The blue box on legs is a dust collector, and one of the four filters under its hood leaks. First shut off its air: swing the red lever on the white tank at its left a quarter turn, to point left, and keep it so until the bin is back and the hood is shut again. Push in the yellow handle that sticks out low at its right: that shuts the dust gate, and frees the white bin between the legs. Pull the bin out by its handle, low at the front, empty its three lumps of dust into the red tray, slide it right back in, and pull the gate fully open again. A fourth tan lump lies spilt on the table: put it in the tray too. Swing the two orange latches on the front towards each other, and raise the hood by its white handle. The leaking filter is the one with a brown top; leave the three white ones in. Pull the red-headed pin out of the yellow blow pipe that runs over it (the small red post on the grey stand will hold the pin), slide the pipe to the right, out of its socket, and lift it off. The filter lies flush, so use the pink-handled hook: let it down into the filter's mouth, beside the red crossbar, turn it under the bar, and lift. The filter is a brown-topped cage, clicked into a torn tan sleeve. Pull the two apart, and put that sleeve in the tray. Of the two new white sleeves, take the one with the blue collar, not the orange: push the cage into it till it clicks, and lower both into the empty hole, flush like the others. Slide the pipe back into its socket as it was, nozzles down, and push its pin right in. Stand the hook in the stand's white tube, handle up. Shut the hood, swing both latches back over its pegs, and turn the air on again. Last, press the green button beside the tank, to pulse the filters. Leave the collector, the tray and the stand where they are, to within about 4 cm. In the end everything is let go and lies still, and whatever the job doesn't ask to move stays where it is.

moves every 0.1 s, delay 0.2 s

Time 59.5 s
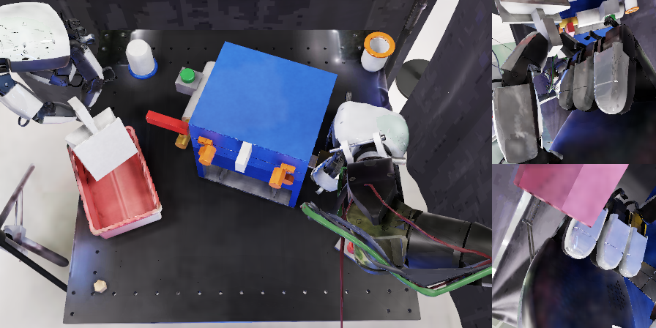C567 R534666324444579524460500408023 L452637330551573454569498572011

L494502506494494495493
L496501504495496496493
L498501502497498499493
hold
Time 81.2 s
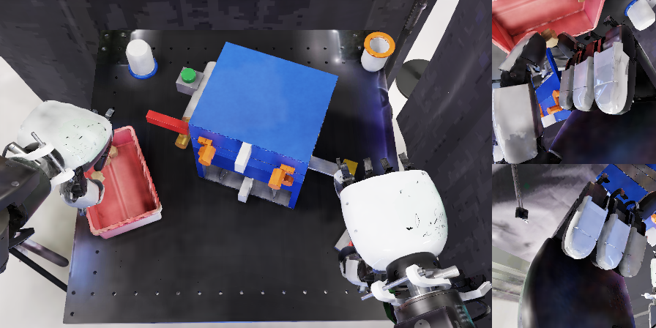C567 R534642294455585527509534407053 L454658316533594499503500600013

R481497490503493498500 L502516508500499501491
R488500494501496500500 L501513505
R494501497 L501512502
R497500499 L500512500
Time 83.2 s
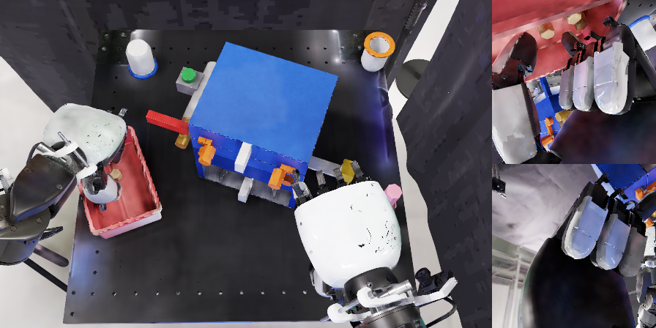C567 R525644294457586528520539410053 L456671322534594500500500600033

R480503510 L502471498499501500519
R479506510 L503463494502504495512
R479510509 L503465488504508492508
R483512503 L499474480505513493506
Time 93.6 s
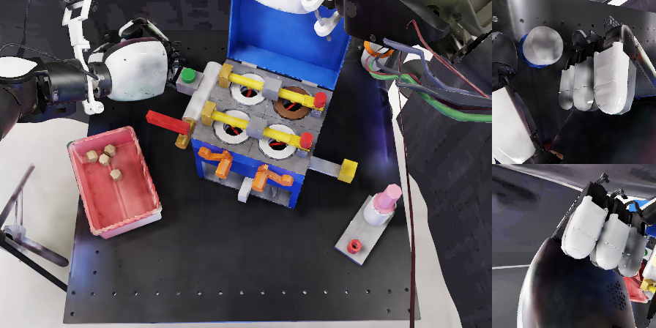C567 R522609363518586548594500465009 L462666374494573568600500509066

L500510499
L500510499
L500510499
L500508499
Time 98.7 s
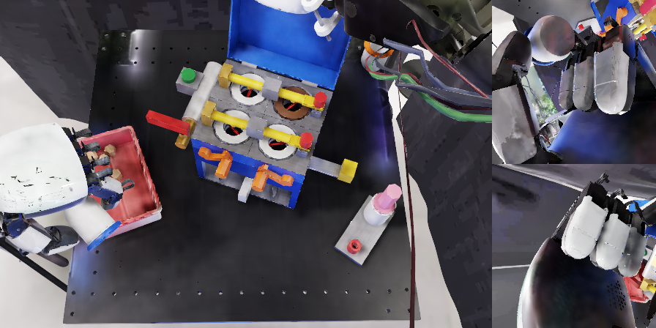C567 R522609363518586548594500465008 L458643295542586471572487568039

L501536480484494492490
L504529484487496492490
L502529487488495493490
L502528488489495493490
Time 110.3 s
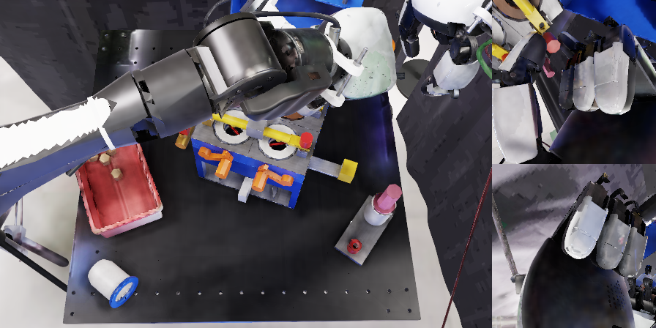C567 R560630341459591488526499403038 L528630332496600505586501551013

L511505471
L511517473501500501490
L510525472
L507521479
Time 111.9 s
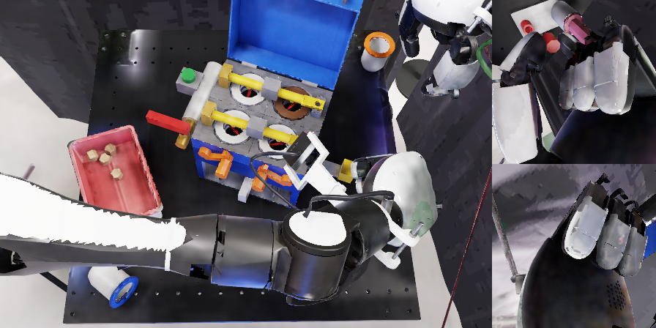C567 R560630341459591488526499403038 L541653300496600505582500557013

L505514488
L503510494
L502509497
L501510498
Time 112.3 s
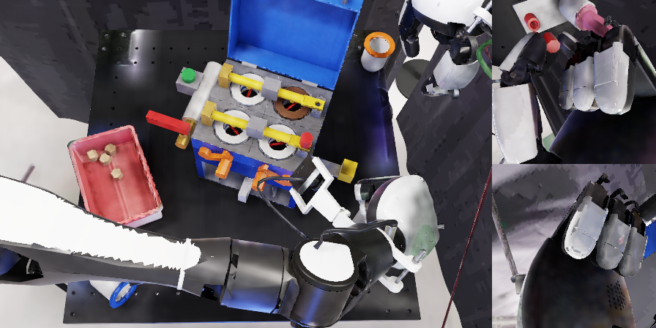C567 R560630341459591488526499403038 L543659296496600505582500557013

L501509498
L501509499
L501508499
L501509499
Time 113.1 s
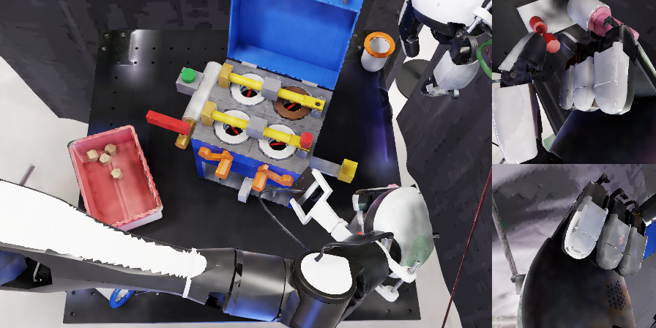C567 R560630341459591488526499403038 L544665295496600505582500557013

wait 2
L500502499500499500491
L500504499
L500504499
L499503500
L500503501
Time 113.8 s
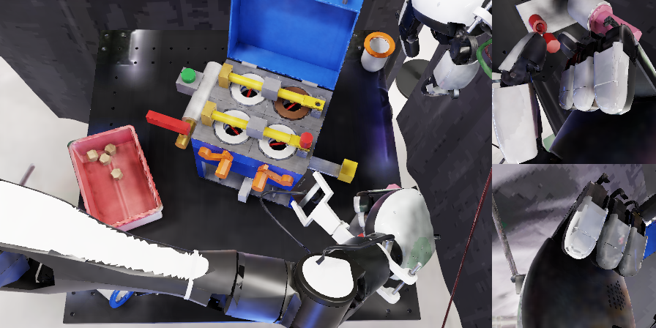C567 R560630341459591488526499403038 L544665294496600505582500557013

L500504501
L499505500
L500506499
L500507499
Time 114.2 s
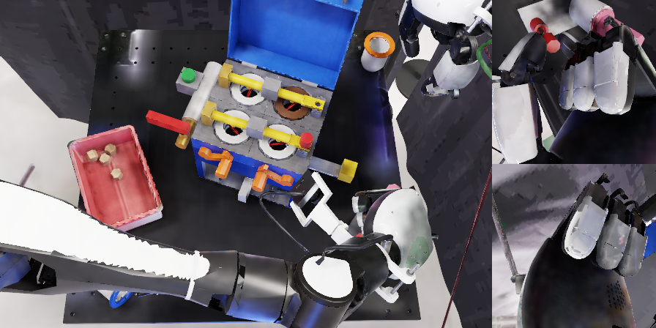C567 R560630341459591488526499403038 L544666295496600505582500558013

L500507500
L500507500
L500508500
L500506499
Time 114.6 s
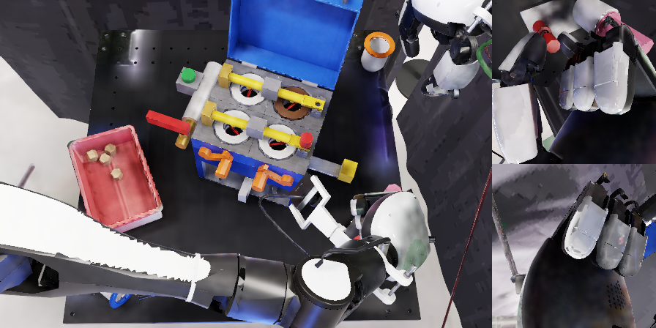C567 R560630341459591488526499403038 L544669294496600505582500558013

L500504499
hold
hold
hold
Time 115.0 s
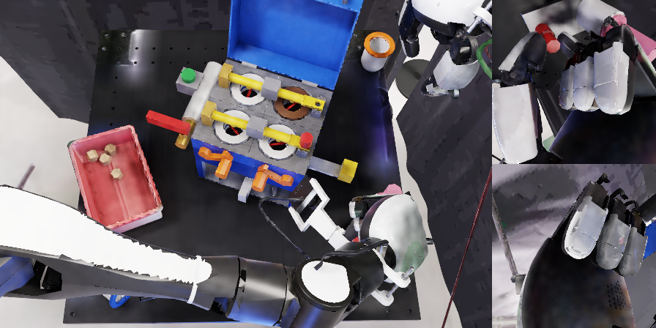C567 R560630341459591488526499403038 L544671294496600505582500558013

hold
R491495490500505502496 L500500500500500500540
R481490479501509503500 L500500500500500500540
R476487473503509501500 L500500500500500500538
R477489475503509500500 L500500500500500500525
R477490477503510500500 L500500500500500500516
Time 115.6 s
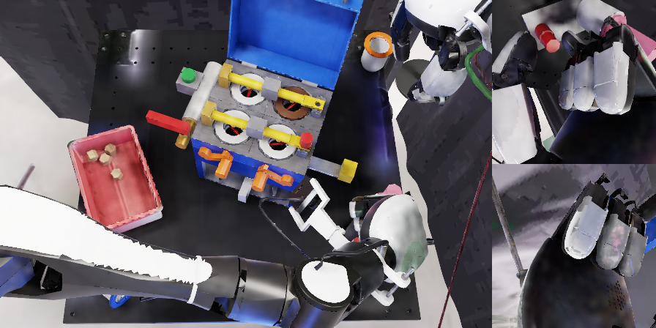C567 R554627337453588492517500401038 L544671294496600505582500558033

R475490478502510500500 L500500500500500500510
R484494486502506499500 L500500500500500500507
R481498491502507499500 L498490500500500500506
R471500493501510502500 L497479501501500500505
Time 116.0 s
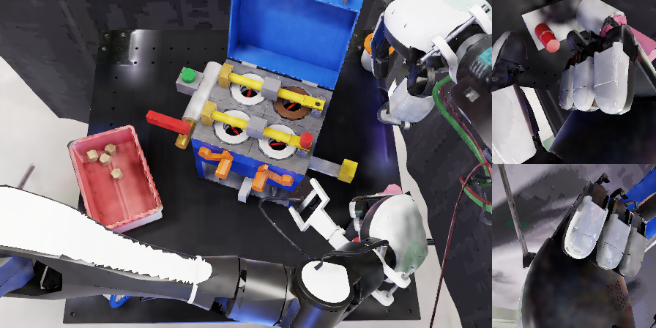C567 R544623328450586501503503400038 L544671294496600505582500558047

R465500491501509500500 L496475501500499500505
R464505502502509500500 L486476502503498501505
R467510513502510501500 L472483499504497502505
R470513518502510501500 L466487497504496503505
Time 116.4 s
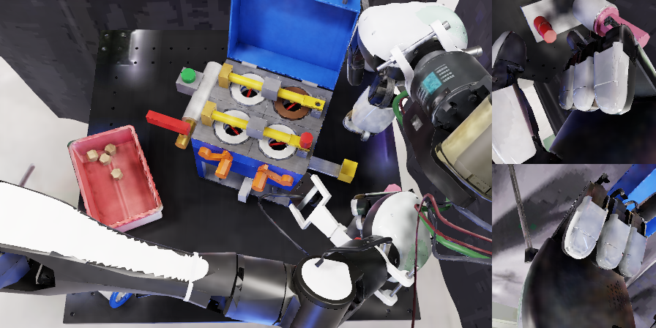C567 R534623326447584510487504401038 L543665294496600505582500558048

R472514521502510501500 L462492497504496504505
R472515522502511501500 L460494496505495505500
R472516522501511501500 L458497495504495505500
R477517516501507501500 L458496494504495505500
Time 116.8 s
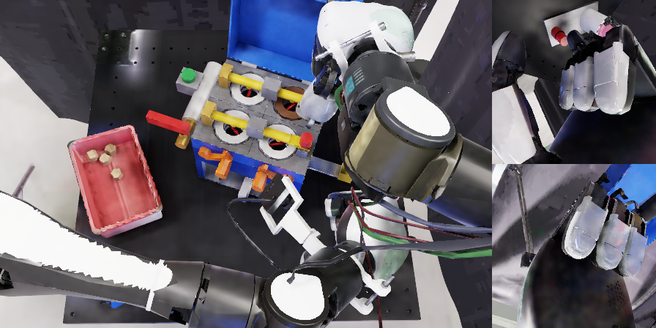C567 R524628333445581521471505404038 L532660292492599511579500561049

R481518511501504500500 L458495495505496505500
R487519507500503500500 L460494496505496505500
R492518506 L459495495505496505500
R493517503 L458495495505495505500
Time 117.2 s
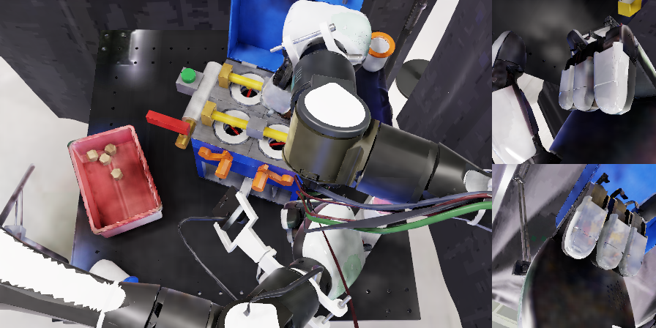C567 R516634338446579527462506408038 L518659290485598516576501565049

R494516502 L459495495505495505500
R497510501 L460496495504495504500
R498504501 L459496495504496504500
L459497495504495505500
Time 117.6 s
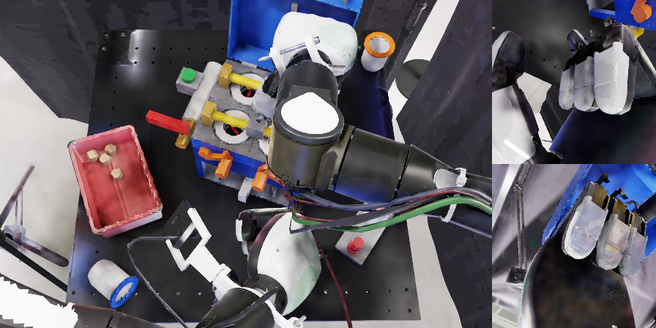C567 R514640339447580528460506408038 L503657287478595521572501569049

L458498495505495505500
L458499495505495505500
L458500495505496505500
L458501495505495505500
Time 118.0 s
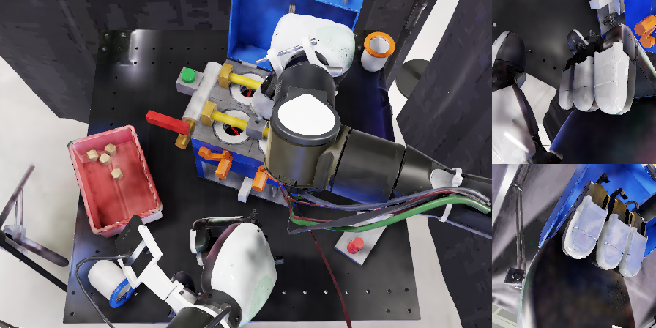C567 R514641340447580528460506408038 L489657285472593525569501573049

L458503495505495505500
L461504496504496505500
L474502498503497504500
L479502499503498503500
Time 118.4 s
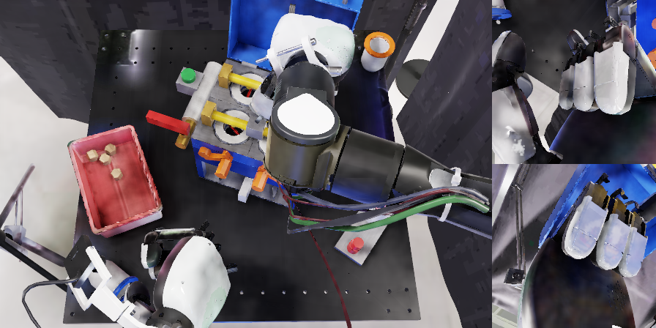C567 R514641340447580528460506408038 L475658283466590528565501576049

L482503498503498502500
L481505497502498503500
L483504498502498503500
L487502500502499502500
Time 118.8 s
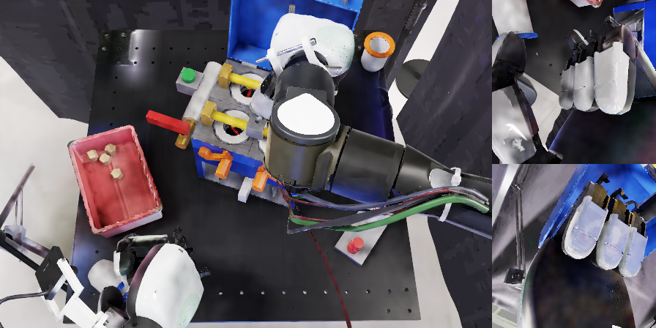C567 R514641340447580528460506408038 L467660282462587530562500578049

L489501500502499502500
L490501500
L491501500501499502500
L490501500501499502500
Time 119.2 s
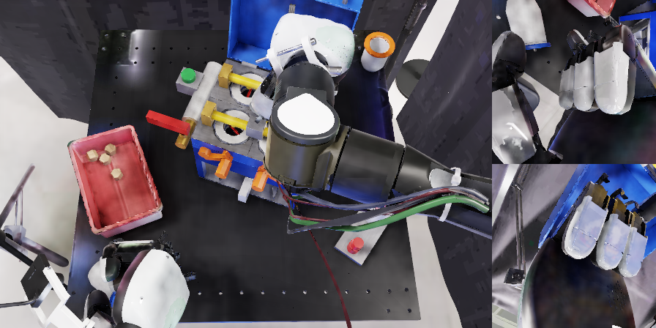C567 R514641340447580528460506408038 L463661281460586531562500579049

L491501500502498501500
L494500500
L497500500
hold
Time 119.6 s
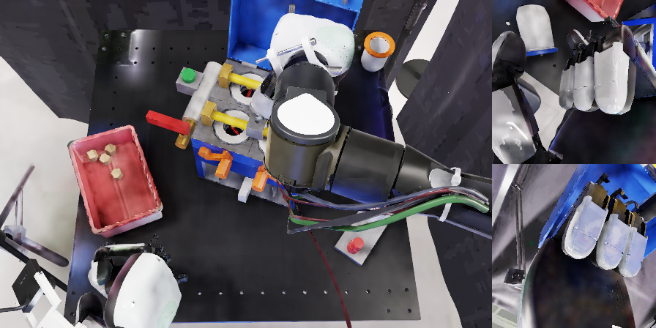C567 R514641340447580528460506408038 L460662281458585532560500580049

hold
hold
hold
R500500500500499500464 L500500501500500500520
R500500500500499500464 L500500500500500500520
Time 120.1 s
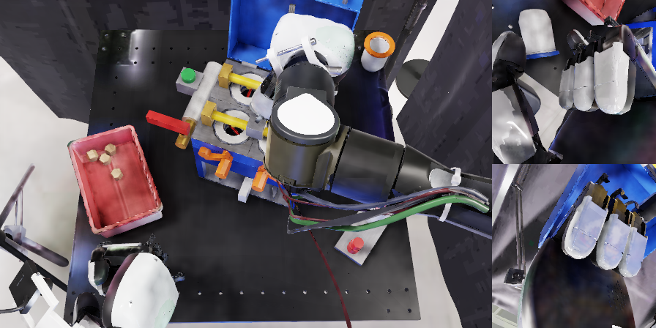C567 R514641340447580528460506408038 L460662281458585532560500580049

R501500500500500500477 L500500500500500500517
R501500499500500500487 L500500500500500500511
R500499500500500500487 L500500500500500500508
R500500500500500500487 L500500500500500500506
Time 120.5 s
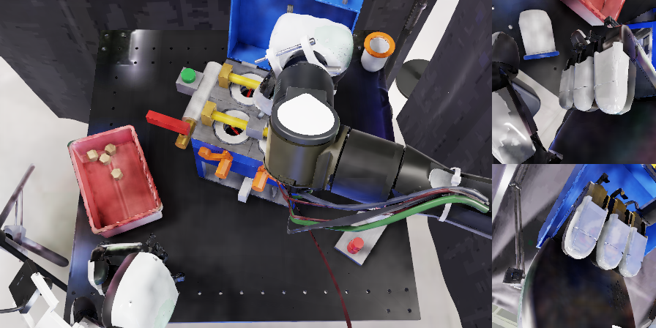C567 R513641340446580528461506408016 L460662281458585532560499580063

L500500500500500500505
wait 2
L500513500
L501526500499501500500
L500531499
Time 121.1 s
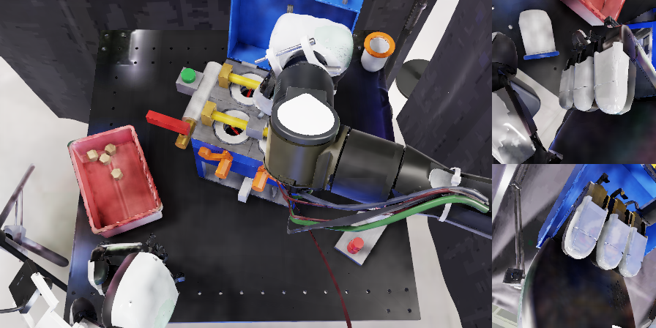C567 R513641340446580528461506408016 L460662281458585533560499580066

L501528498
R504499498 L502516499
R508499496 L502507498
R511497496500500499490
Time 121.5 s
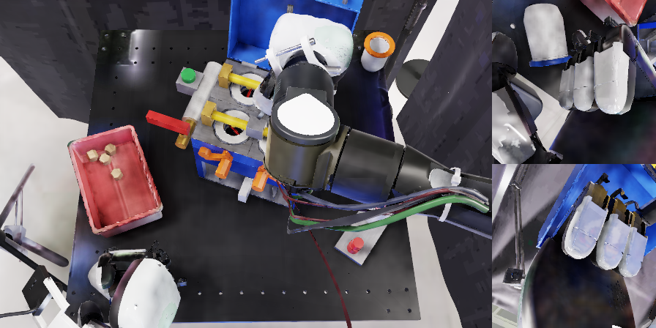C567 R513641340446580528461506408016 L459672281458585532560500580066

R511496496499500497490
R509488495498500496490
R508480493498500496490
R516478490
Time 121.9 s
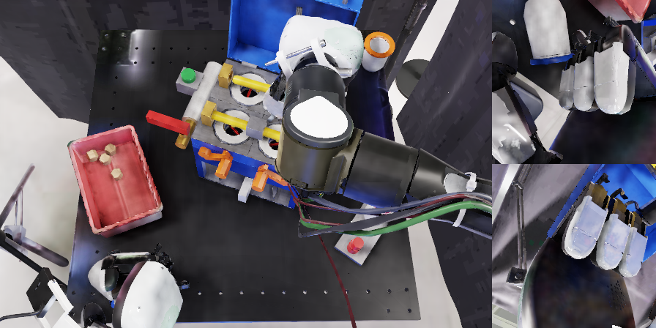C567 R517640338449582526462506408016 L460673281458585532561500579066

R525481486
R526487487
R531493489
R535497488
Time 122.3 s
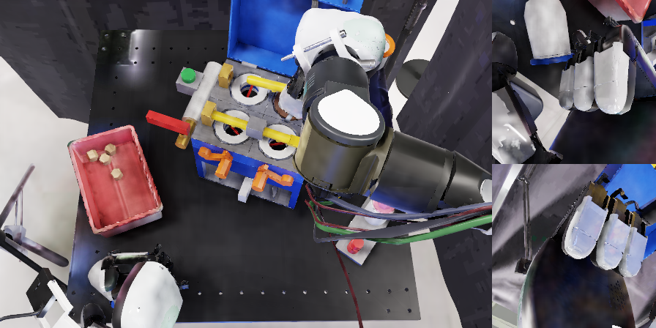C567 R522633334451583525463506407016 L460673281458585532561500579066

R537499487
R540499490
R541499493
R541499495
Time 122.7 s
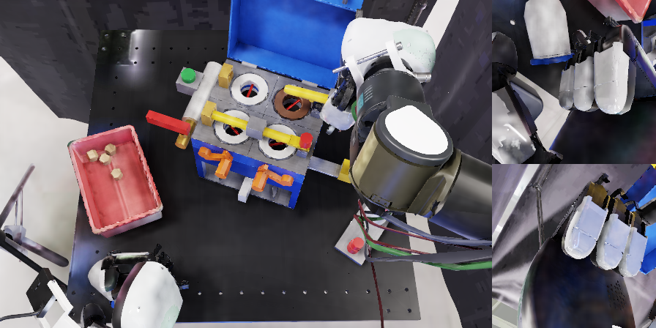C567 R534631329451584525462506408016 L460673281458585532561500579066

R539507503501499501490
R535514511501498501490
R534518514500497501490
R528522519500495501490
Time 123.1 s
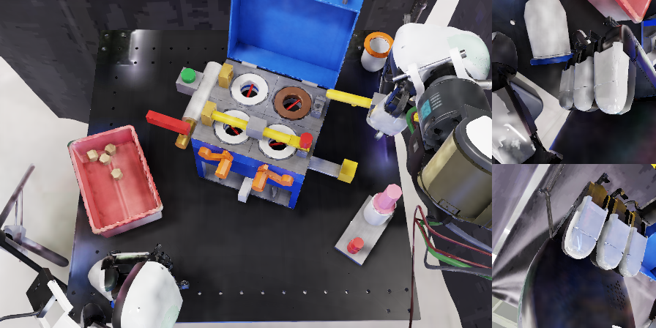C567 R547633329450583525464506407016 L460673281458585532561500579066

R520526522501493501490
R515528522500492501490
R510529522500491500490
R506531523500491501490
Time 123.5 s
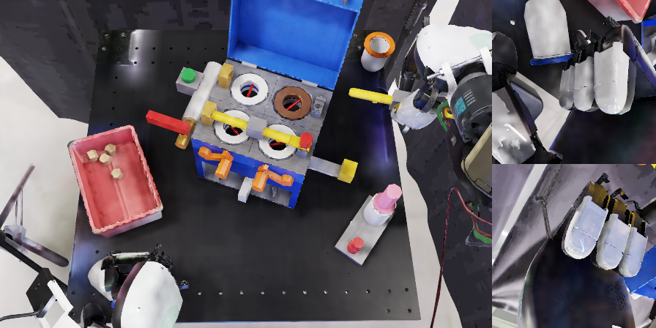C567 R556642336446582521471506405016 L460673281458585532561500579066

R503531522500490500490
R493531518500490499490
R484532516500490499490
R478531513500490499490
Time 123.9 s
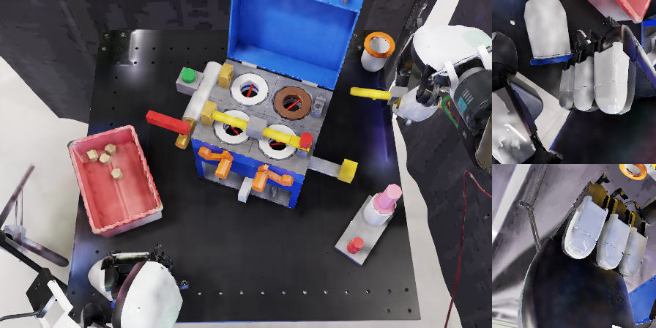C567 R559652344442580516480506402016 L460673281458585532561500579066

R478530509500490499490
R483525507500492499490
R488522505500494498490
R490517504501496499490
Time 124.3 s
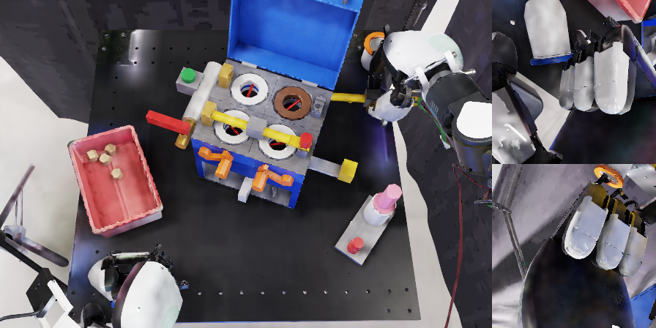C567 R552663349439579510490506401016 L460673281458585532561500579066

R493510502501497499490
R497510501500498498490
R499509501
R500510501
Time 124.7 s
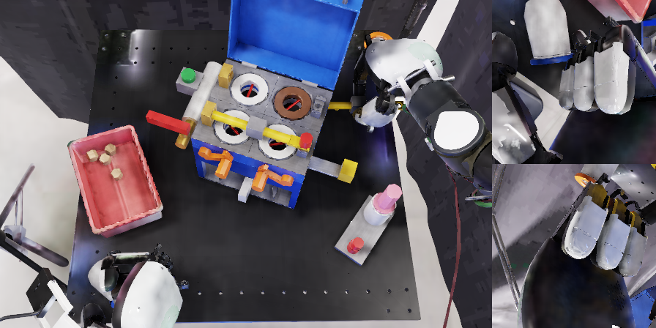C567 R549668350439579507496506400016 L460673281458585532561500579066

R499509501
R500509501
R500508501
R500508501
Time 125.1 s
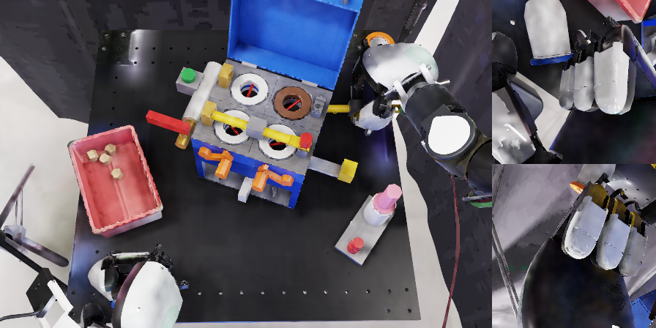C567 R549672350439579507496505400016 L460673281458585532561500579066

R499504501
R499502501
hold
hold
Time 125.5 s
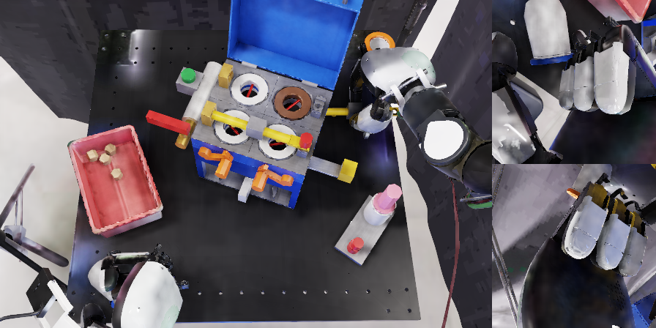C567 R549674350440580507496505400016 L460673281458585532561500579066

hold
R500502501
R500503501501500500490
R500505500
R500505500
R500505500
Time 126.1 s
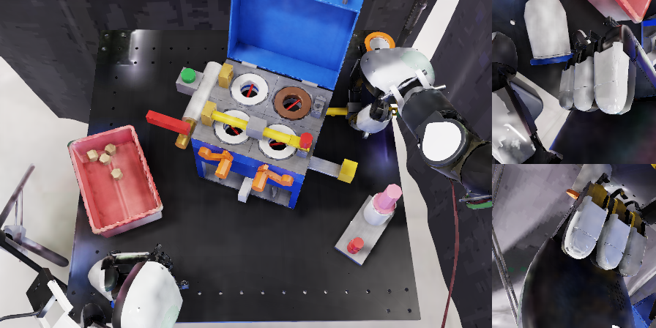C567 R549674351440579508496506400016 L460673281458585532561500579066

R500505500
R500505500
R500505500
R500504500
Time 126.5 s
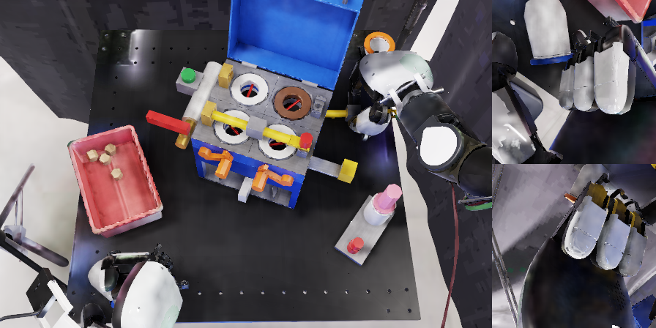C567 R549676351440579508496507400016 L460673281458585532561500579066

R500504499
R500500500500500500490
hold
hold
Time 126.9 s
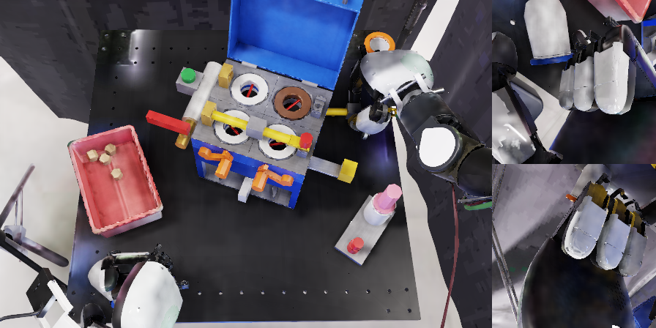C567 R549676351439579509495508400016 L460673281458585532561500579066

hold
R500501500500500500534 L499499501500500500460
R500501500500500500534 L499499501500500500460
R500501499500500500527 L499499501500500500460
R499501499499500500516 L500499500500500500461
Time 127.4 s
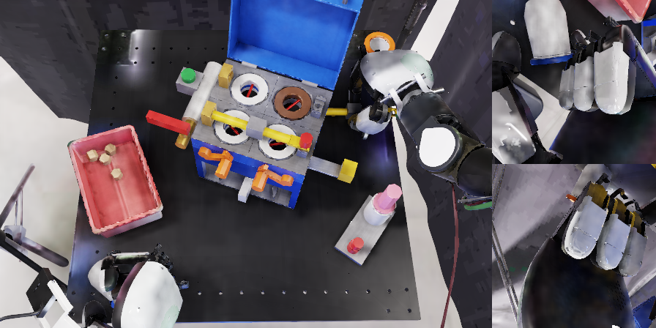C567 R549676352440579510495508400022 L460673281458585532561500580050

R499487498499499500511 L500497501500500500465
R498473497499499501508 L500496501500500500465
R507460504500498503506 L500483503500499498465
R522453513501498503505 L501471503500499496490
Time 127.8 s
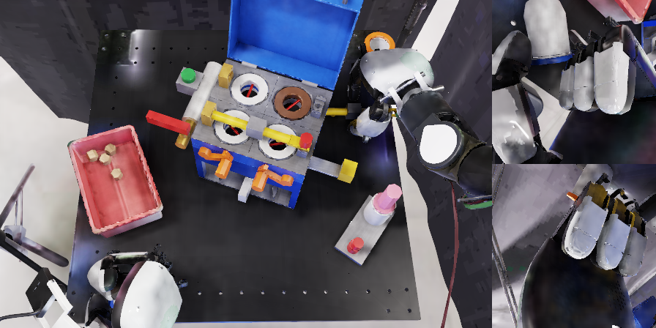C567 R549675351441580507497507400039 L459673281458585532560500580039

R538454519500497501505 L501462511503497489490
R546454522499498501500 L498461517504494484490
R546457522497501502500 L493461522505493483490
R542458521495503503500 L492460524506492483490
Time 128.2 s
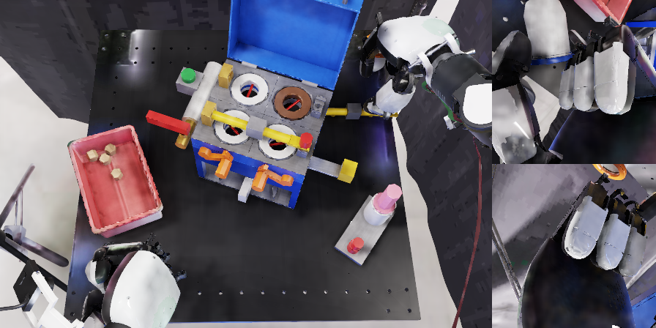C567 R554659354438578502503505400040 L461664282467590529558495581039

R530476514497502498500 L490465529507492484490
R514490507 L490469534508492484490
L491480524506495492490
R496500501 L491485527504495492490
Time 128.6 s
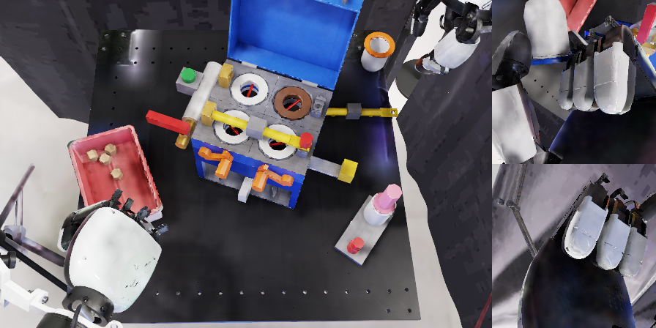C567 R568646361435576501499501400041 L460652290488594531545477586039

R498499502 L495487531503494485490
R499498502 L494489526503496490490
L492490529503496491490
L495492533501495486490
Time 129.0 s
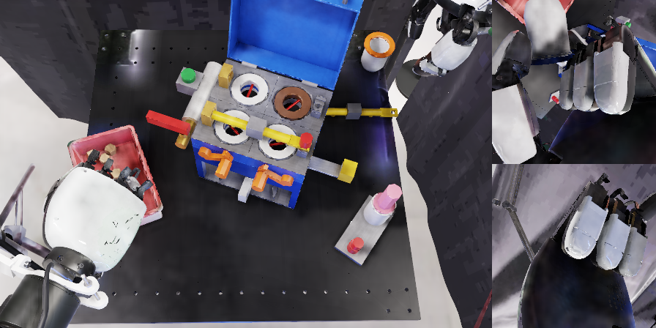C567 R567647360435576499500499400041 L459648300502594534534467588039

L495492528502496489490
L493494530502496489490
L496496534500497485490
L497497528500498490490
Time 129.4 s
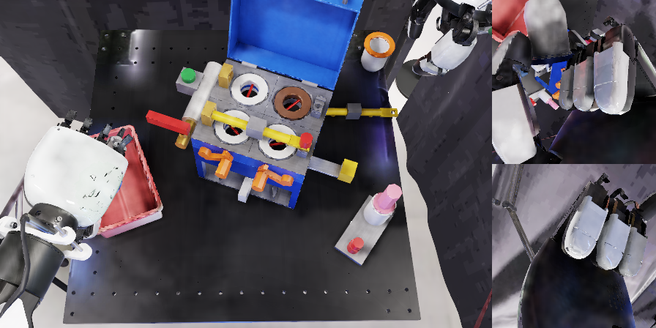C567 R567647360435576499500500400041 L457645310515592536523462589039

L495497530499497490490
L497499534497497485490
L498500527498498489490
L494499531499497490490
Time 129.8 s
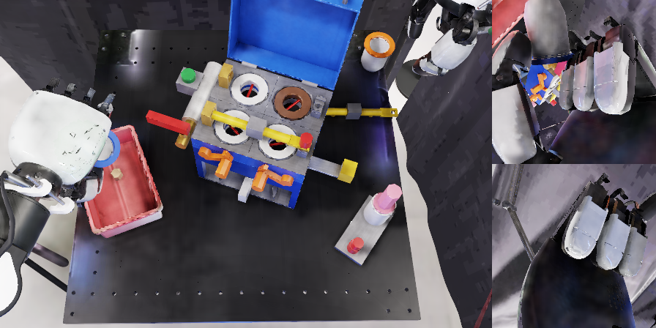C567 R567646360435576499500500400041 L457645321531589534512461591039

L497501534497497486490
L499502528497498489490
L496503530497497490490
L498505533495497486490
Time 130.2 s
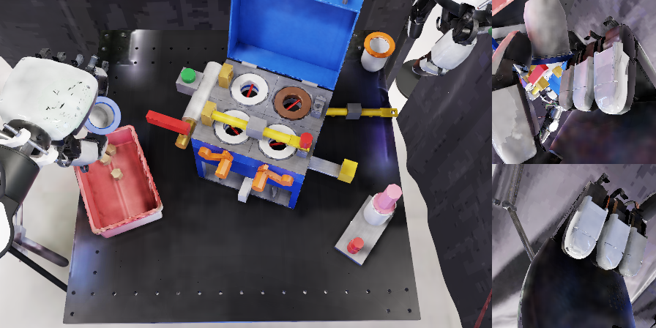C567 R567646360435576499500500400041 L455646333545584532501464593039

L500505527496498489490
L498508528496497491490
L498512532494496488490
L501512525494498490490
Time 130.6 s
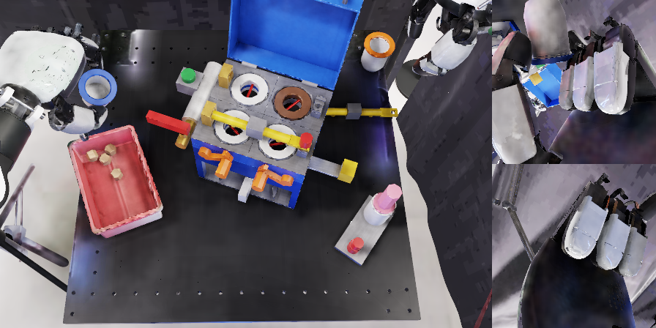C567 R567646360435576499500500400041 L453647343556577530491470595039

L499518522493497491490
L500525522490496489490
L501523517492497493490
L501524513492497494490
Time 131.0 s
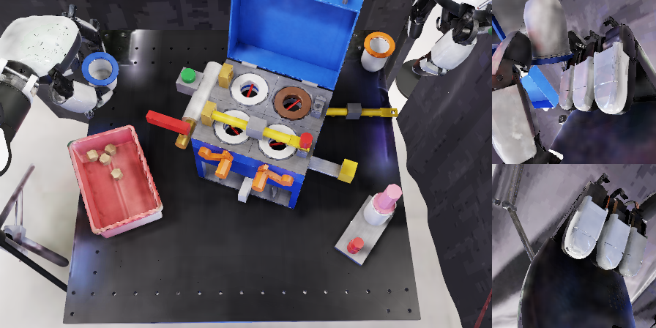C567 R567646360435576499500500400041 L453652353567569526482481596039

L502523512492497491490
L501524511491497492490
L500516507495498497490
L502512504
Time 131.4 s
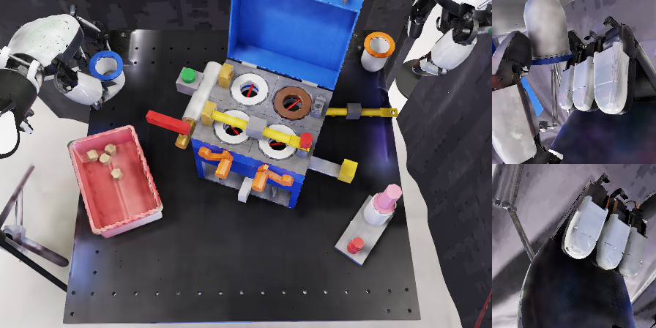C567 R567646360435576499500500400041 L452660358574563522476495597039

L502512503499500498490
L501513502
L500511502499500501490
L500509502
